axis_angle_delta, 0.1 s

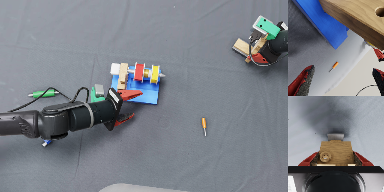R 573 -257 63, 20 36 -91, -87 49 0, 74. L 370 82 77, 37 -73 -57, 65 -24 72, 74. Camera 206 41 921, 22 2 -97, 9 -100 0

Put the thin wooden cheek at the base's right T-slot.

right position: 0.3 -0.2 0.4; rotation: 0.24 -0.73 -0.64 0.9; gripper: 3.3
left rotation: 0.50 0.48 0.72 0.1; gripper: 7.4
